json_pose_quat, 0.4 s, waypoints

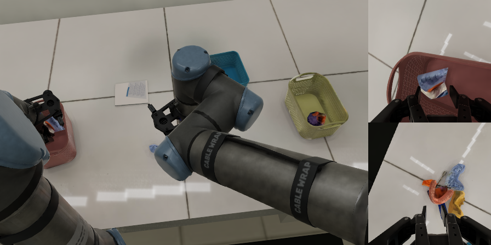R 426 7 100, 1 0 -100, 81 58 1, 33. L 497 463 48, 38 11 -92, -79 -48 -38, 60. Camera 8 -11 855, 53 5 -85, 3 -100 -4
{"right": {"position": [0.426, 0.007, 0.100], "rotation": [0.002, 0.456, 0.890, 0.002], "gripper": 0.033}, "left": {"position": [0.497, 0.463, 0.048], "rotation": [0.145, -0.849, 0.490, -0.138], "gripper": 0.060}}

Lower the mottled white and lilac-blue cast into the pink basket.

{"right": {"position": [0.426, 0.008, 0.100], "rotation": [0.001, 0.455, 0.890, 0.000]}, "left": {"position": [0.496, 0.462, 0.036], "rotation": [0.144, -0.850, 0.489, -0.137], "gripper": 0.020}}
